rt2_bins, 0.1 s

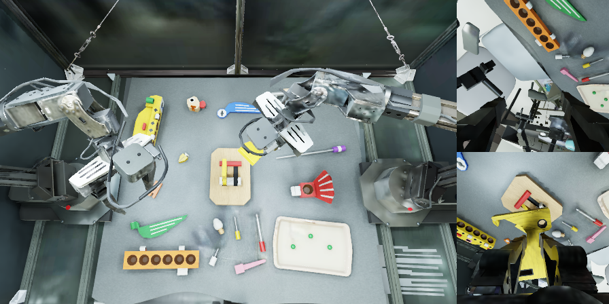R 80 -52 224, -16 37 -91, -79 -61 -11, 15. L -64 220 293, -60 -24 -77, 71 -60 -37, 59. Camera -146 29 828, 32 1 -95, 1 -100 0

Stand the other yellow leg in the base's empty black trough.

0 134 131 135 137 135 120 255 127 122 129 118 138 125 0
